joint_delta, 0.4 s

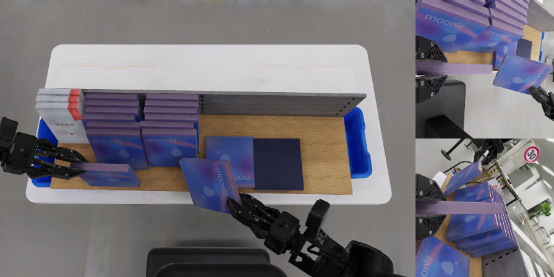R joints -4 -81 72 -139 -60 -25 -6, 246 -57 240, 55 80 -25, 61 -59 -54, 18. L joints 9 105 -21 -101 58 -21 -65, 318 319 271, -8 -76 -64, -99 0 11, 19. Camera 165 3 1002, 30 1 -95, 2 -100 0

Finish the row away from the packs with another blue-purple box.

R363494407425413778509482 L500500500500500500500481
